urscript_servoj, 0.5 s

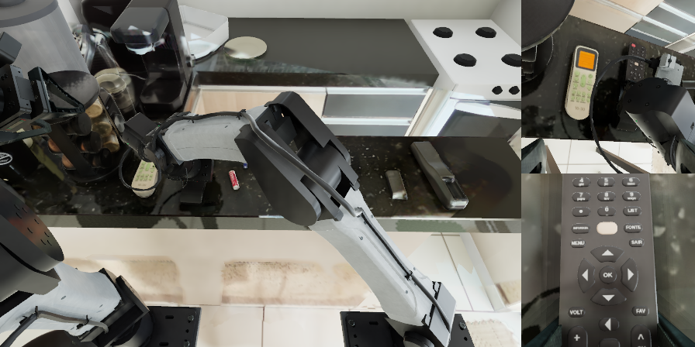R joints 58 140 112 -44 30 57, 354 176 15, 57 -5 -82, -7 -100 2, 48. L joints 46 77 83 -80 39 26, 252 340 263, 60 -28 -75, 11 -90 43, 75. Camera -84 8 550, 62 3 -78, 3 -100 -1
servoj([1.0092, 2.4470, 1.9522, -0.7760, 0.5292, 0.9902]) # right
rq_move(131) # right
servoj([0.8031, 1.3468, 1.4456, -1.3972, 0.6767, 0.4498]) # left
rq_move(59) # left

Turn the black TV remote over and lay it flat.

servoj([1.0097, 2.4506, 1.9586, -0.7780, 0.5254, 0.9919]) # right
rq_move(34) # right
